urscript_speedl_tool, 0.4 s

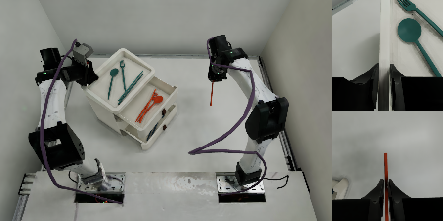R 233 750 606, 10 85 52, 98 0 -18, 4. L -293 698 575, 49 51 70, 83 -2 -56, 16. Camera 964, 2 87 50, 100 -2 0

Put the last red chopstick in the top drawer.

speedl(in_tool([0.001, -0.001, -0.001, 0.00, 0.00, 0.00]), a=5) # right
rq_move(255) # right
speedl(in_tool([0.000, 0.000, 0.000, 0.00, 0.00, 0.00]), a=5) # left
rq_move(255) # left
